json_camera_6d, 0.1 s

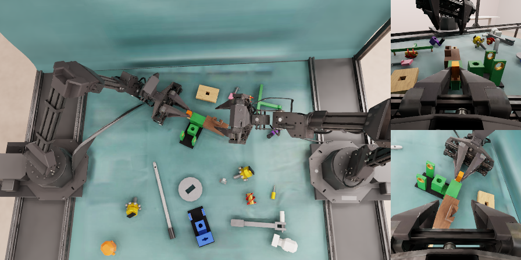R 73 -39 981, -79 -5 62, 9 -100 2, 54. L -26 -59 1048, 88 43 -19, -46 85 -24, 11. Camera 1039, -1 -28 -96
{"right": {"position": [0.073, -0.039, 0.981], "rotation": [-0.613, -0.071, -0.787, 0.086, -0.996, 0.024], "gripper": 0.054}, "left": {"position": [-0.026, -0.059, 1.048], "rotation": [-0.056, -0.297, -0.953, -0.465, 0.853, -0.238], "gripper": 0.011}}

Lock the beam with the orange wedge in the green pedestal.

{"right": {"position": [0.079, -0.005, 0.924], "rotation": [-0.680, 0.087, -0.728, -0.047, -0.996, -0.075], "gripper": 0.054}, "left": {"position": [-0.026, -0.058, 1.049], "rotation": [-0.056, -0.297, -0.953, -0.465, 0.853, -0.238], "gripper": 0.028}}
